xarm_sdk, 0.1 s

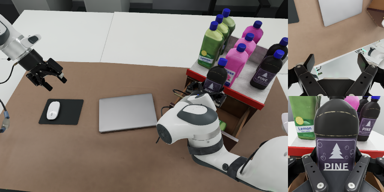R 530 -240 306, 78 -59 -22, -58 -81 12, 73. L 479 386 310, -19 -54 -82, 5 -84 55, 88. Camera -4 -7 924, 60 6 -80, 8 -100 -1
right.set_servo_cartesian([529.8, -239.5, 305.9, 151.8, -75.5, -8.0])
right.set_gripper_position(708)
left.set_servo_cartesian([479.1, 386.1, 310.2, 146.3, 10.7, -3.5])
left.set_gripper_position(850)

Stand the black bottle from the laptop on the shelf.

right.set_servo_cartesian([524.1, -272.6, 334.7, 134.1, -84.5, 12.0])
right.set_gripper_position(499)
left.set_servo_cartesian([479.0, 386.1, 310.1, 146.3, 10.7, -3.5])
